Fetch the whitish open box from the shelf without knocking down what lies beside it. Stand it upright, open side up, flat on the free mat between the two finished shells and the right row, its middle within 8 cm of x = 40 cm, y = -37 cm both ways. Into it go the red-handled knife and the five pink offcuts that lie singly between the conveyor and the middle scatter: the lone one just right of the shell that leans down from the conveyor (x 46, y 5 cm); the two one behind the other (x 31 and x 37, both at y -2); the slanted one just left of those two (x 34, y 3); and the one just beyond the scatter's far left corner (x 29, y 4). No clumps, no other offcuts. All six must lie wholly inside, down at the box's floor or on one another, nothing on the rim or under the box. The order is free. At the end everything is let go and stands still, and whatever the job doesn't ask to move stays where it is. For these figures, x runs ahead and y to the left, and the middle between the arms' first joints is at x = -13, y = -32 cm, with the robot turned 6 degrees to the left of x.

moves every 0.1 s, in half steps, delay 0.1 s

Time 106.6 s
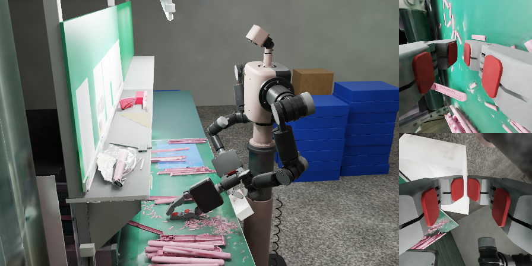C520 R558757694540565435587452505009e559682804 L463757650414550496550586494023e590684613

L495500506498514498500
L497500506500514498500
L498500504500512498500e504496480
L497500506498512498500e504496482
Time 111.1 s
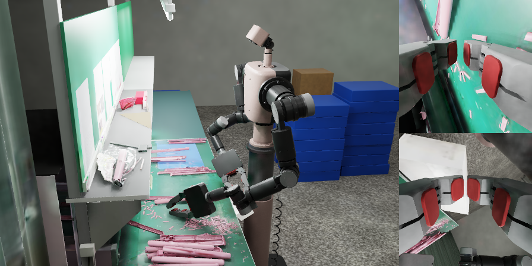C520 R558757694540565435587452505009e559682804 L463757663432553550537584461022e589681601

L503500506500508500500
L503500506502508502500
L502500504502504502500
L504500504502504500500
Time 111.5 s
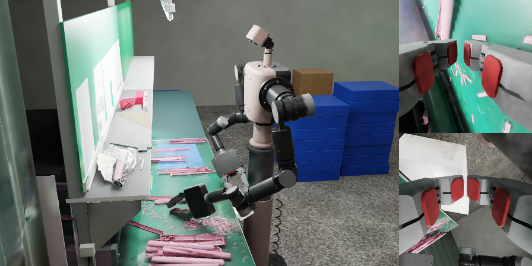C520 R558757694540565435587452505009e559682804 L464757665434552554534585460023e588681602

L504500504500506500500
L502500504
L502500504502504500500
L502500504502506500500
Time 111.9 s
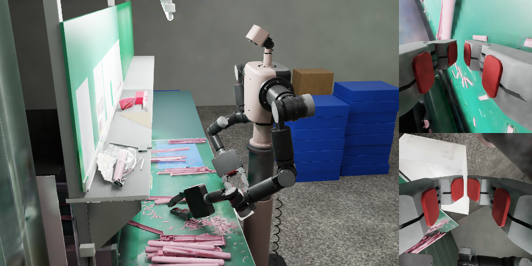C520 R558757694540565435587452505009e559682804 L465757666436552557533585459023e587681602

L500500502
L502500502500504502500
L504500504
L502500502500504500500
